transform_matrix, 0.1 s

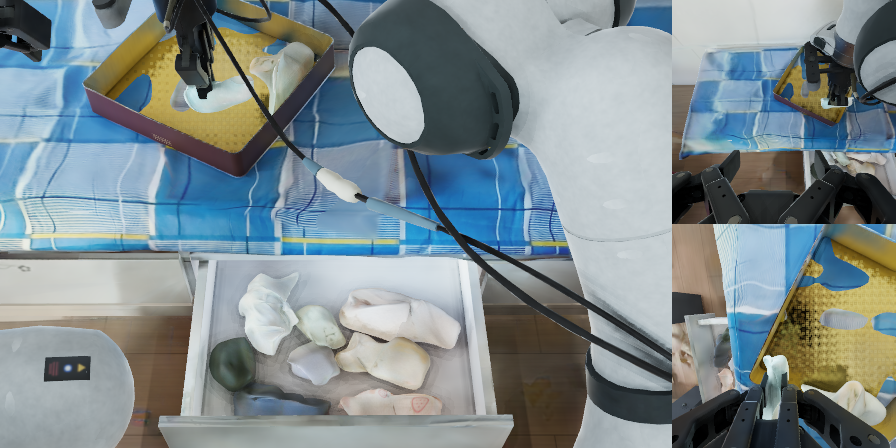R 526 181 123, -11 -8 -99, 99 -1 -11, 18. L 347 338 344, 48 0 -88, 0 -100 0, 89. Camera -199 -3 851, 57 1 -82, 2 -100 0
right matrix: 0.004 0.994 -0.111 0.526 0.997 -0.013 -0.077 0.181 -0.078 -0.110 -0.991 0.123; gripper: 0.018
left matrix: 0.875 -0.002 0.483 0.347 -0.001 -1.000 -0.002 0.338 0.483 0.001 -0.875 0.344; gripper: 0.089

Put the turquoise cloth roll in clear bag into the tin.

right matrix: 0.077 0.991 -0.112 0.529 0.994 -0.084 -0.067 0.185 -0.076 -0.107 -0.991 0.105; gripper: 0.000
